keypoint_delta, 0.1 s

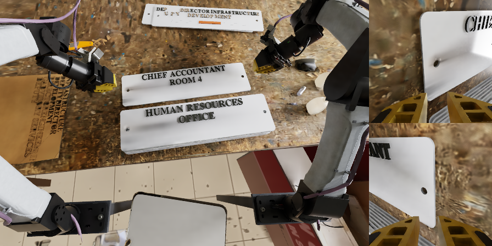R 271 508 407, -58 81 -10, 80 59 11, 17. L -230 498 326, 58 81 9, 80 -58 14, 19. Camera 554, 2 93 36, 100 -2 0

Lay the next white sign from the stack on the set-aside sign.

R506467468496498497503503498 L505473473497502498504497500
